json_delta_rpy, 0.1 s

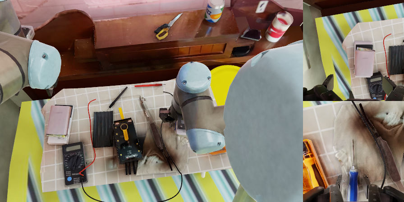R 350 -135 17, 0 0 -100, 15 99 0, 41. L 409 275 177, -20 2 -98, -11 -99 0, 87. Camera 70 -3 840, 41 -6 -91, -7 -100 3

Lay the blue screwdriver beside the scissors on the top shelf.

{"right": {"position": {"x": 0.0, "y": 0.0, "z": -1.5}}, "left": {"grip": 1.00}}
